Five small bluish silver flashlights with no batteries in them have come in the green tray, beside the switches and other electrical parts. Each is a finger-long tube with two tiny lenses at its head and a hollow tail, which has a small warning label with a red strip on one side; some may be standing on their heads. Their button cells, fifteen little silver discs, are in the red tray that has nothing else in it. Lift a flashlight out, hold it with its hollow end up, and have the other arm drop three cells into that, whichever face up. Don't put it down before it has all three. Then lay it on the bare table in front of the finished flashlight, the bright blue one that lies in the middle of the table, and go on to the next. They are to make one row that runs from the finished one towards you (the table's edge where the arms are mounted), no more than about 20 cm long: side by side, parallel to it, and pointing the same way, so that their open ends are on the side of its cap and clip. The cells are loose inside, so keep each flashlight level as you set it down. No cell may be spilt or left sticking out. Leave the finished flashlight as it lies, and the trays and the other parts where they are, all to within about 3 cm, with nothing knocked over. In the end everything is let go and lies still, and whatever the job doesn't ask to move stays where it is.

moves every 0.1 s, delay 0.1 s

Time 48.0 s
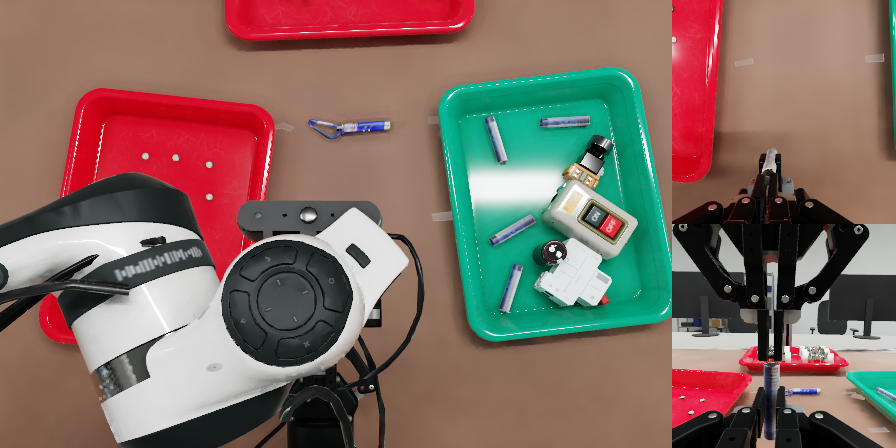C583 R490689247499500600600501501013e556589182 L489680244499600500600501500008e395559197

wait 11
L501500501
hold
hold
hold
hold
hold
hold
hold
L501500501500500499514
L501499501500500499513
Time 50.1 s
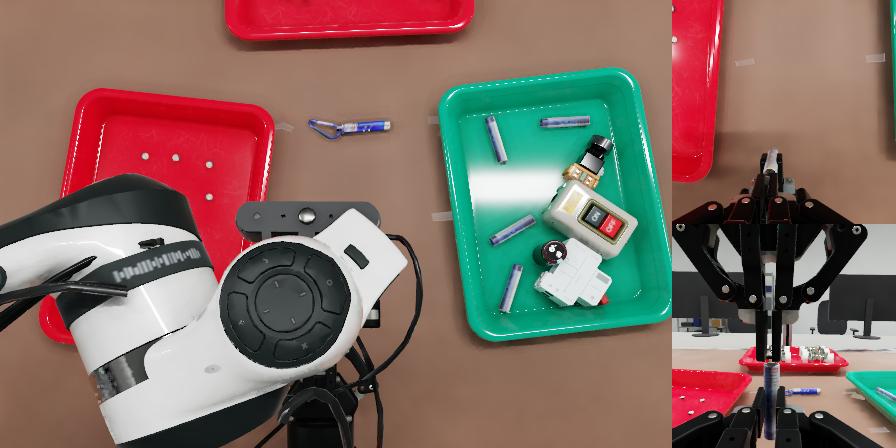C583 R490689247499500600600501501013e556589182 L489680244500600500600500500008e395559197

L500500500500500500513
hold
hold
hold
